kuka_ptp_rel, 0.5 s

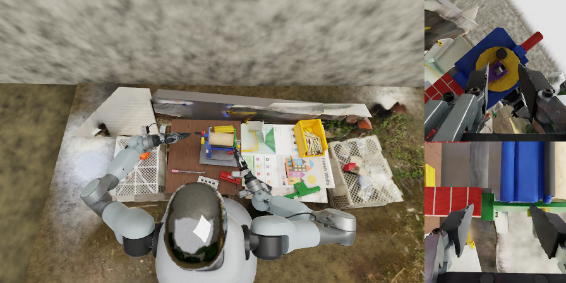R joints -47 23 -47 114 -33 -29 43, 405 -144 197, 89 44 -5, 6 0 100, 57. L joints 26 -41 27 -67 -87 19 75, 474 111 254, 13 -98 16, -65 4 76, 29. Camera 63 -34 1337, 33 1 -94, 3 -100 0

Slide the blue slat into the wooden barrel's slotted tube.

R: PTP_REL {A1 -2.25, A2 1.09, A3 2.76, A4 0.12, A5 -1.56, A6 -0.19, A7 -1.64}
R: GRIP(56.2)
L: GRIP(30.3)
